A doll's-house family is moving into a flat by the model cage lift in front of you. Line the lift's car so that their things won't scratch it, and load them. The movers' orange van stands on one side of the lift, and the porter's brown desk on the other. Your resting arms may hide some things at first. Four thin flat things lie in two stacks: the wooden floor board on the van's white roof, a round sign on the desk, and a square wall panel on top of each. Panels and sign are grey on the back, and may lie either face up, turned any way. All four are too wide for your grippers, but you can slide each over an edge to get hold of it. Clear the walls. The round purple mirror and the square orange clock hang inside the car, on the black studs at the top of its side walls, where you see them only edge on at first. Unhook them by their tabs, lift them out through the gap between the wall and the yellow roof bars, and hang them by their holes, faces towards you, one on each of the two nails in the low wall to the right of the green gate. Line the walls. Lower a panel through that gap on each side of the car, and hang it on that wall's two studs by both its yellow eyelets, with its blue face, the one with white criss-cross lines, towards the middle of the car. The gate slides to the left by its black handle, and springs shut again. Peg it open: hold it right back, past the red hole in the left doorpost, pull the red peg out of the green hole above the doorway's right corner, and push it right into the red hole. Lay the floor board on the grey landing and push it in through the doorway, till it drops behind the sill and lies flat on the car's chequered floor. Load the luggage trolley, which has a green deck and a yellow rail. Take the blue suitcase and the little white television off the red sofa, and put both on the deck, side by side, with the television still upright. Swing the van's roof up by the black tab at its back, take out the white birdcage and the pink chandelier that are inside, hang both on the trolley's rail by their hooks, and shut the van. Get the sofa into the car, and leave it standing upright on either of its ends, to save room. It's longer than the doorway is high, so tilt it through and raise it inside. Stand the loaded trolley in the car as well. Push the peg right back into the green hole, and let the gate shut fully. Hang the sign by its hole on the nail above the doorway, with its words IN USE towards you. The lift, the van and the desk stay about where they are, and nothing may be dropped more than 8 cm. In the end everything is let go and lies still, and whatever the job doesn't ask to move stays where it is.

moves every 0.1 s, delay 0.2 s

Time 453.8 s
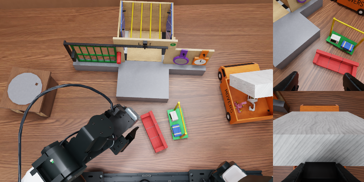C571 R605664306492583555599500514036 L495670285557564551567500426051

R497472532506501501500
R497473535506501500500
R497475537505501500500
R497478537505501500500
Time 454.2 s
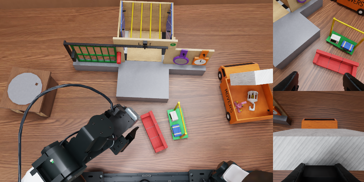C571 R604657315492581557599500514036 L495670285557564551567500426051

R498482533504502501500
R500487522503502500500
R501489519503502500500
R501490519503501500500
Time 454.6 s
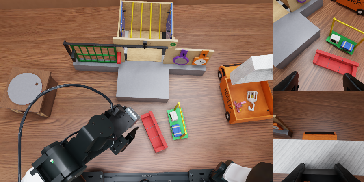C571 R602652325491580560599500515036 L495670285557564551567500426051

R501490516503501500500
R501491516
R501492516
R501492516503500499500
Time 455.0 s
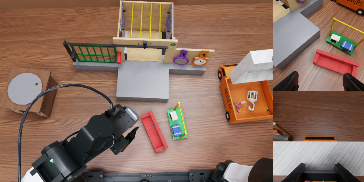C571 R602651329491579560599501513036 L495670285557564551567500426051

R501492513503500499500
R501493512
R501493513
R501492514
